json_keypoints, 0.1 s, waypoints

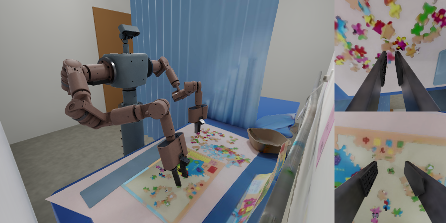R 625 -326 50, 30 0 -95, -1 -100 0, 50. L 483 159 32, 2 4 -100, -41 -91 -4, 15. Camera 882 -820 557, -52 78 -34, 83 56 0
{"right": {"points": [588.6, -325.7, 164.2, 625.0, -291.1, 49.8, 624.6, -360.7, 49.8]}, "left": {"points": [481.6, 154.9, 151.7, 476.4, 143.3, 31.1, 490.6, 175.2, 32.5]}}

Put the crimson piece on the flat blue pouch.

{"right": {"points": [588.1, -325.7, 163.8, 624.2, -290.5, 49.4, 624.0, -360.7, 49.2]}, "left": {"points": [409.2, 85.0, 156.1, 399.6, 75.9, 35.9, 420.4, 97.7, 36.4]}}
